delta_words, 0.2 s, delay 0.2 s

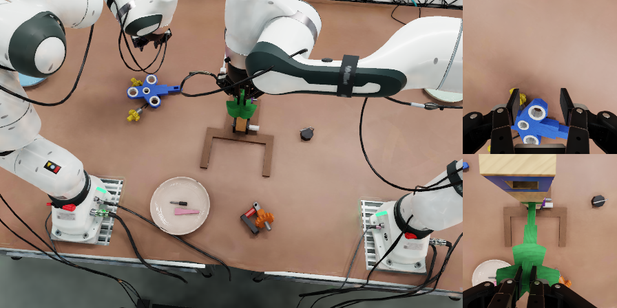R 38 775 485, 1 100 -2, 99 -1 -17, 13. L -289 997 847, -34 92 21, 88 23 41, 52. Camera 1153, 1 92 39, 100 -1 0

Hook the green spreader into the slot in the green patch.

R down 8 away 15 tipaway 0 close 12 L right 0 close 1
